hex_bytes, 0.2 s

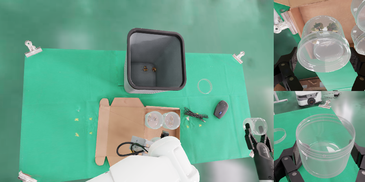R 736 715 -18, 12 29 95, 98 9 -15, 80. L 251 705 -108, 28 96 -8, 26 1 97, 83. Camera 850, 21 96 18, 98 -21 0

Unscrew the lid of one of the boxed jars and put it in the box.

74F8C27F47757FD7B45D08008067FB7FC7F97FE523
